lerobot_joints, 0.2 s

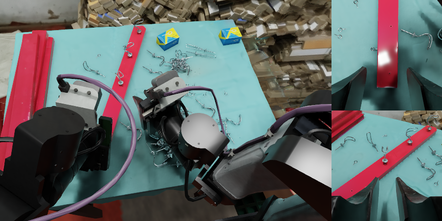R joints 39 96 12 82 13 0, 314 -29 94, 90 43 -4, 43 -90 0, 24. L joints -40 56 27 -11 -15 -12, 235 82 84, 73 -27 -63, -35 -94 0, 57. Camera 51 -3 549, 43 -14 -89, -17 -98 7
{"right_j1.pos": 38.9, "right_j2.pos": 96.4, "right_j3.pos": 12.1, "right_j4.pos": 81.8, "right_j5.pos": 13.5, "right_j6.pos": 0.2, "right_grip.pos": 28, "left_j1.pos": -39.9, "left_j2.pos": 56.2, "left_j3.pos": 26.5, "left_j4.pos": -10.8, "left_j5.pos": -15.2, "left_j6.pos": -12.2, "left_grip.pos": 65}

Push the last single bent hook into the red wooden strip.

{"done": true}
